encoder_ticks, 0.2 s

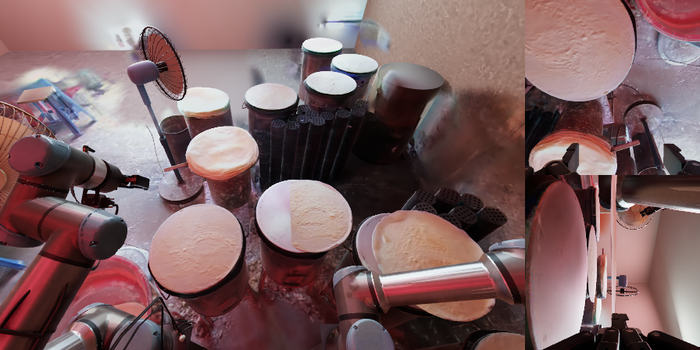R joints -2 -33 55 -21 -62 -90, 236 -799 912, 50 87 1, 0 -1 100, 1. L joints 73 -126 113 -104 -81 -15, 374 375 1163, 48 3 -88, -1 100 2, 87. Camera -60 -31 1703, 67 1 -75, 0 -100 -1
2020,1668,2670,1807,1337,1027,1,2879,613,3332,868,1127,1878,87

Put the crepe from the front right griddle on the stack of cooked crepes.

2020,1660,2664,1821,1337,1027,0,2879,613,3332,868,1127,1878,87
